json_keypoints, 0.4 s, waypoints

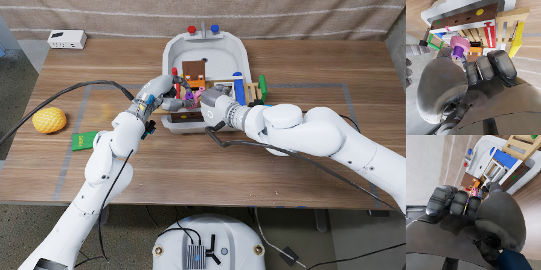R 586 -43 218, 83 -25 -51, -28 -96 0, 14, tips -45 -150 231, -44 -170 231, -20 -142 134, 1 -143 131, 21 -149 123. L 613 47 206, 16 -60 -78, 97 26 0, 20, tips -63 151 218, -63 180 219, -32 149 122, -11 150 120, 9 156 112. Camera 158 9 845, 46 1 -89, -1 -100 -1
{"right": {"points": [486.4, -13.4, 278.7, 590.4, -26.6, 218.0, 580.8, -59.2, 218.1], "thumb": [-45.1, -150.1, 230.7], "index": [-43.9, -170.3, 230.6], "middle": [-19.9, -142.2, 134.3], "ring": [1.1, -143.1, 130.9], "little": [20.8, -148.5, 123.4]}, "left": {"points": [593.4, 119.2, 299.9, 632.1, 52.5, 205.9, 593.9, 42.3, 205.7], "thumb": [-63.5, 150.8, 217.6], "index": [-63.3, 180.1, 218.6], "middle": [-31.7, 149.1, 122.3], "ring": [-10.6, 150.5, 119.6], "little": [9.0, 156.4, 112.4]}}

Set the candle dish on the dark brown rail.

{"right": {"points": [491.9, -36.4, 284.3, 595.8, -35.2, 223.4, 594.0, -55.1, 223.3], "thumb": [-45.2, -149.9, 230.8], "index": [-43.9, -170.4, 230.6], "middle": [-19.9, -142.2, 134.2]}, "left": {"points": [608.4, 111.7, 286.2, 623.0, 38.2, 192.0, 603.0, 37.1, 191.8], "thumb": [-63.5, 150.8, 217.7], "index": [-63.2, 179.9, 218.5]}}
